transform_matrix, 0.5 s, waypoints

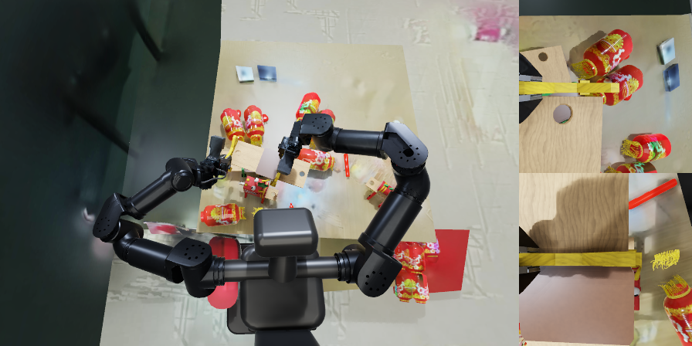R 436 -62 350, 5 12 -99, 37 92 13, 12. L 436 186 345, 60 -23 -77, -34 -94 2, 12. Camera 32 51 1326, 32 0 -95, -3 -100 -1
right matrix: -0.926 0.375 0.047 0.436 0.378 0.918 0.124 -0.062 0.003 0.132 -0.991 0.350; gripper: 0.012
left matrix: 0.728 -0.336 0.597 0.436 -0.243 -0.941 -0.233 0.186 0.640 0.025 -0.768 0.345; gripper: 0.012

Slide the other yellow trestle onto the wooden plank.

right matrix: -0.926 0.375 0.047 0.436 0.378 0.917 0.124 -0.062 0.004 0.132 -0.991 0.350; gripper: 0.000
left matrix: 0.727 -0.351 0.590 0.432 -0.249 -0.936 -0.249 0.173 0.640 0.034 -0.768 0.345; gripper: 0.000
